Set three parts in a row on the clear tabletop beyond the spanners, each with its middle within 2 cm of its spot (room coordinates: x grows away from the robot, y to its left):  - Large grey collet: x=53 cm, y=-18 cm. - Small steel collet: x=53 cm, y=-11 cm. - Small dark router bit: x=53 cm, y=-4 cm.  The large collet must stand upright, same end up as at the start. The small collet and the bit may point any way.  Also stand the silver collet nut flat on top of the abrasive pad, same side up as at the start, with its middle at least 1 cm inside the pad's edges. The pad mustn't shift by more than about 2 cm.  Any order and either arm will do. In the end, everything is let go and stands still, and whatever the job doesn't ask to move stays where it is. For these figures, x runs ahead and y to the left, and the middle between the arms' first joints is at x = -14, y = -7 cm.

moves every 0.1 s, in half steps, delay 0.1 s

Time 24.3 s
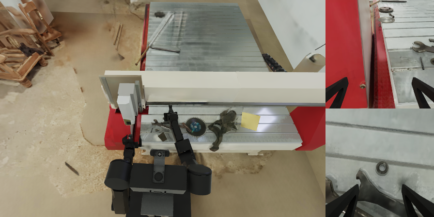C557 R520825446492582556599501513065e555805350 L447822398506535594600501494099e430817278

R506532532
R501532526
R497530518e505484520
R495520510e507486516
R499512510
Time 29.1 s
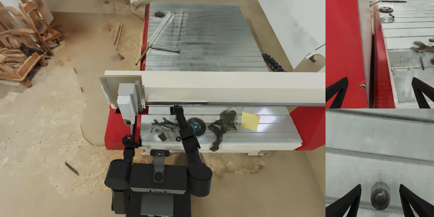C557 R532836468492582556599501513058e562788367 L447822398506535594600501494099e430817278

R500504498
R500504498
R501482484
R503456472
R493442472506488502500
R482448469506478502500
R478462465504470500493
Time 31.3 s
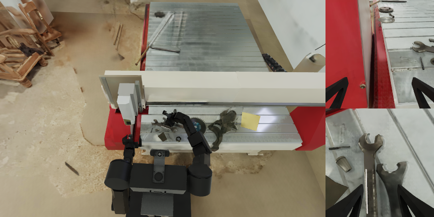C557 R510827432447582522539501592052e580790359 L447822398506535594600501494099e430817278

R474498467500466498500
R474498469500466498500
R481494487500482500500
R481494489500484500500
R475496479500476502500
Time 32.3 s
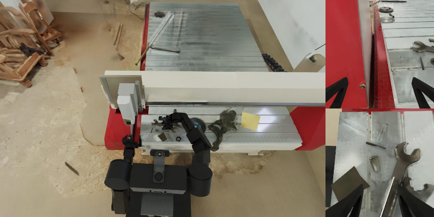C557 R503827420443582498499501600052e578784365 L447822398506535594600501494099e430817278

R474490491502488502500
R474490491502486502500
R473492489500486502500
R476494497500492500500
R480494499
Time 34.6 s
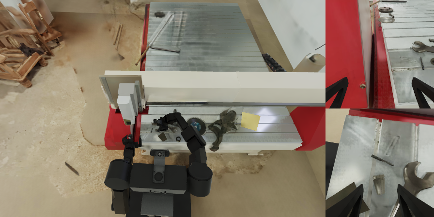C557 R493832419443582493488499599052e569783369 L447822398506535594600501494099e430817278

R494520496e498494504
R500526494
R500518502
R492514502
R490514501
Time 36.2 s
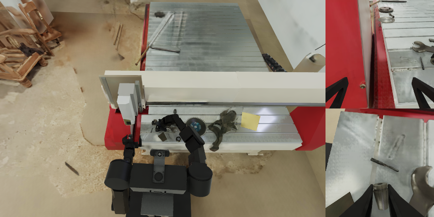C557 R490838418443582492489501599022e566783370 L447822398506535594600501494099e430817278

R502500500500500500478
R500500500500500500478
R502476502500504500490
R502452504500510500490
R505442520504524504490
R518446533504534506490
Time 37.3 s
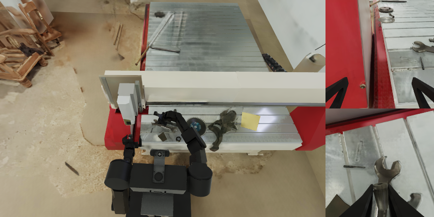C557 R495826432446582517529500596022e570786366 L447822398506535594600501494099e430817278

R539504552498540502490
R535504552498540502490
R533510550498540502490
R523506549498538504490
R520504547498536504490
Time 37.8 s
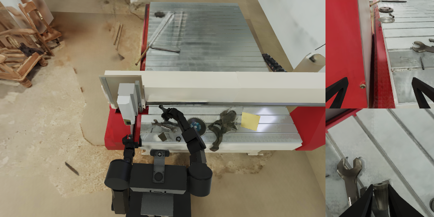C557 R504826447456582536561498579022e569787366 L447822398506535594600501494099e430817278

R523504551498538502490
R527504553498538502490
R525496557498538504490
R525494559500538504490
R523512549500536502490
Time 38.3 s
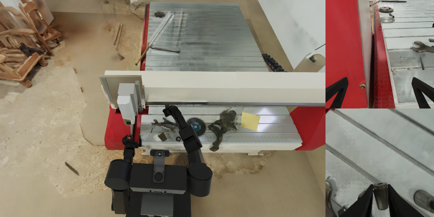C557 R512827462472582550586499550022e562785369 L447822398506535594600501494099e430817278

R518526535496532502490
R511530521494524502490
R507528512496514502490
R504526506498508502490
R506526502498506500490
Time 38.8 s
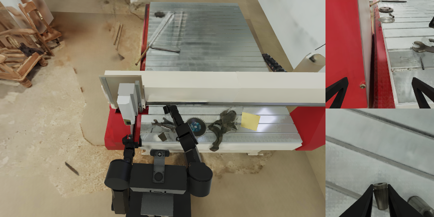C557 R514833468481582554594500534022e556782372 L447822398506535594600501494099e430817278

R504522500
R500514500500504502490
R500510502500506502490
R496512502
R496516500
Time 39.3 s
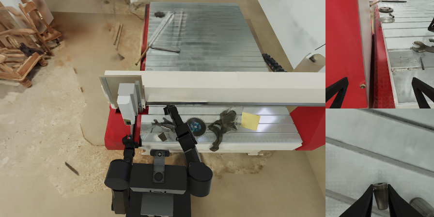C557 R515837468483582554595500531022e555782372 L447822398506535594600501494099e430817278

R500508502
hold
hold
hold
hold
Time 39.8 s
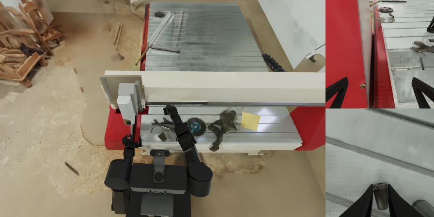C557 R515838469483582554595500531022e554781373 L447822398506535594600501494099e430817278

R500502498498502500524
R500502498500502500524
R498502498500502500520
hold
hold
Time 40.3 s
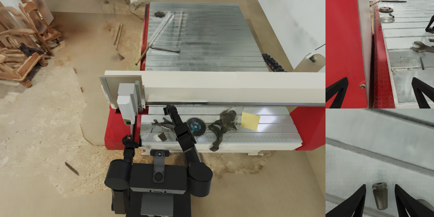C557 R515838469483582554596500530044e554782373 L447822398506535594600501494099e430817278

hold
hold
R503472490
R505444478
R498422456510498503511
R505420436512500503511
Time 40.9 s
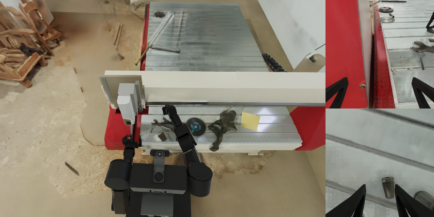C557 R513829464483583553596500529049e555787369 L447822398506535594600501494099e430817278

R486446431512498503506
R467468438512498503500
R461480438508498502500
R472494453504496500500
R465496452504496502500
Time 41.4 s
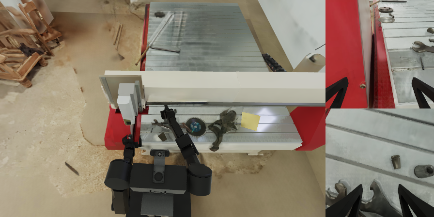C557 R509822450483580557596501528054e559798358 L447822398506535594600501494099e430817278

R463494444506498500500
R446496429506494502500e496530464
R453502444502494502500e499518478
R461498450504494502500
R467502444
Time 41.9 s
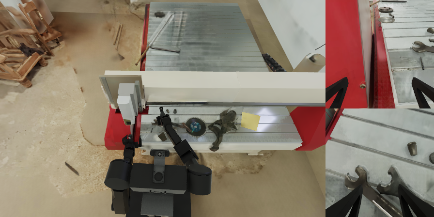C557 R501821438482578560596500528054e558805350 L447822398506535594600501494099e430817278

R454508428504496502500
R457510444
R457508446502496502500
R463510444504498502500
R453512436504494504500e494518470
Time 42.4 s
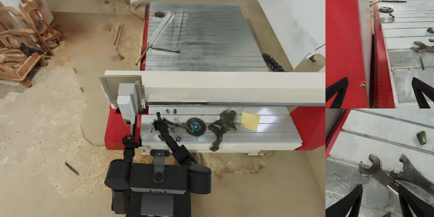C557 R495823427483576563596499527054e555809344 L447822398506535594600501494099e430817278

R461520442e497512478
R472512457
R482508467504498500500
R480512465
R478514465
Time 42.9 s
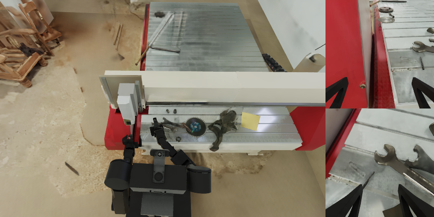C557 R489826417481574564596500528054e554812339 L447822398506535594600501494099e430817278

R481506475
R483502479e502500502
R485504479e506498502
R485506479502496500500
R493506482
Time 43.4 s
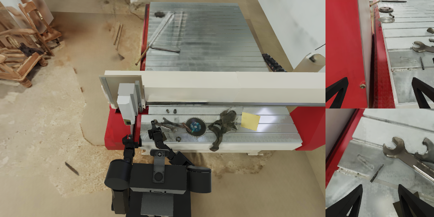C557 R485827412480574564596501529054e553813337 L447822398506535594600501494099e430817278

R493508482
R495510484
R497506488e508498504
R497504490e508496506
R498502492
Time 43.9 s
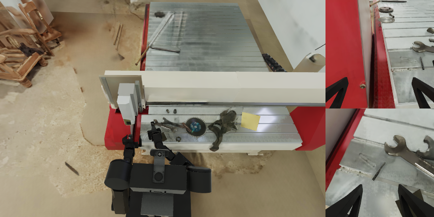C557 R484827410480574564596501528054e553813336 L447822398506535594600501494099e430817278

R506504496
R506504498
R506506498
R504504498
hold
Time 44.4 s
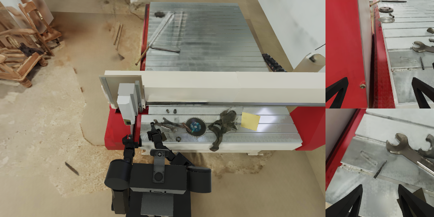C557 R484828409480574564596501529054e553813336 L447822398506535594600501494099e430817278

hold
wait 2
R497510512
R493522524
R494532534
R494534536
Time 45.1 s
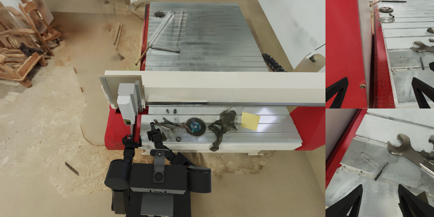C557 R483830411479573565595501531054e553813337 L447822398506535594600501494099e430817278

R491520526
R489514523
R487512523e491488522
R491512522e491486526
R491508520
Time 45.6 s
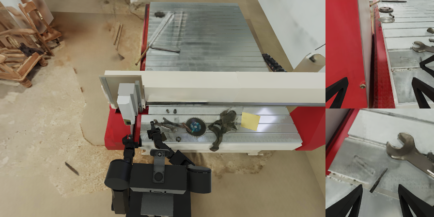C557 R482836417479574564596501529054e552812340 L447822398506535594600501494099e430817278

R495512510
R492516506
R490512509
R490510507
R488508505e495492514
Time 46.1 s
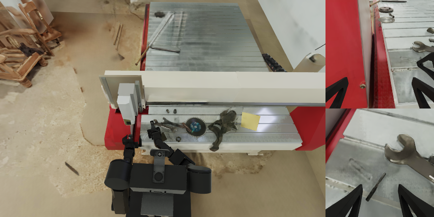C557 R483839419480574565596500529054e552811342 L447822398506535594600501494099e430817278

R486506505e495492514
R490504505
R496506502
R496504502
R496504502
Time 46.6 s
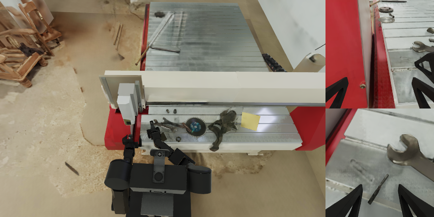C557 R482839419480574565596501529054e552810343 L447822398506535594600501494099e430817278

R496504502
R496502502
R496502500
R496502500
hold
hold
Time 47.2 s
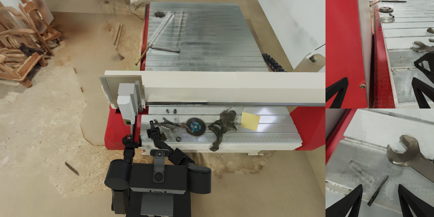C557 R481839420480574565596500529054e552810343 L447822398506535594600501494099e430817278

R500502498500500500460
R500502498500500500460
R500502498500500500460
R502500500500500500480
hold
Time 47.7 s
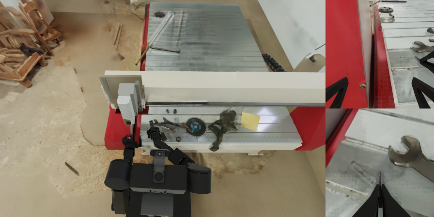C557 R481839420480573565595500530004e551809344 L447822398506535594600501494099e430817278

hold
hold
R504482504
R504466508
R505448514
R505428524506500502496
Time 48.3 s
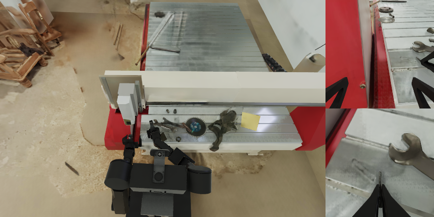C557 R481837419480576561595501530004e551809345 L447822398506535594600501494099e430817278

R505442522508500502496
R507468514508500502496
R508492506
R510494505
R510494503
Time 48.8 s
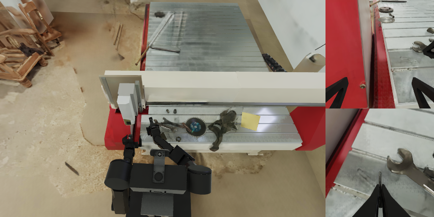C557 R480830421479574563595501530004e552807348 L447822398506535594600501494099e430817278

R508494504
R506494504
R502496502
R502496502
hold
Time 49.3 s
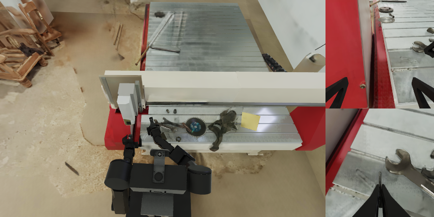C557 R481830422479574564595501530004e552807348 L447822398506535594600501494099e430817278

R509498524
R516498545500498500496
R527500567498498498496
R538500578500498496496
R536504570
